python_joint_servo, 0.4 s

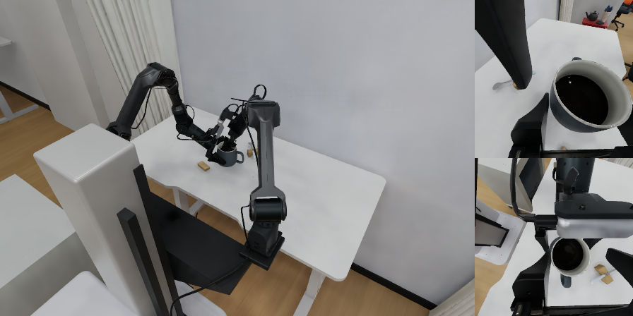R joints 32 137 -104 36 57 -94, 348 64 184, -16 48 -86, 94 33 1, 99. L joints -13 133 -48 62 -47 -10, 335 66 113, 27 -76 -60, -94 -34 0, 93. Camera -494 -531 943, 65 42 -64, 54 -84 0
right.servo_j([0.565, 2.396, -1.810, 0.626, 0.993, -1.641])
right.gripper.move(0.099)
left.servo_j([-0.221, 2.317, -0.837, 1.087, -0.829, -0.175])
left.gripper.move(0.093)

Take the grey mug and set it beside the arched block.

right.servo_j([0.557, 2.403, -1.807, 0.610, 1.009, -1.637])
right.gripper.move(0.100)
left.servo_j([-0.216, 2.298, -0.840, 1.092, -0.861, -0.182])
left.gripper.move(0.052)
